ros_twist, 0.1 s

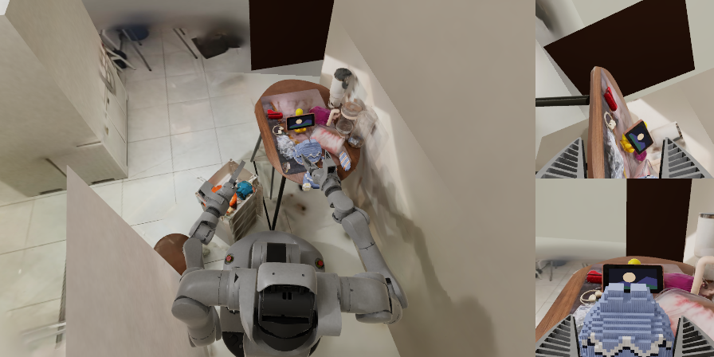R 639 -145 137, 93 24 -28, 25 -97 0, 98. L 556 185 121, 94 -32 -12, -1 -39 92, 74. Camera -135 48 1194, 52 1 -86, 5 -100 2

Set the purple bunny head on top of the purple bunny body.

right_twist: {linear: {x: 0.090, y: 0.020, z: -0.016}, angular: {x: 0.00, y: -0.11, z: -0.06}}
right_gripper: {position: 0.100}
left_twist: {linear: {x: 0.000, y: 0.000, z: 0.000}, angular: {x: 0.00, y: 0.00, z: 0.00}}
left_gripper: {position: 0.075}
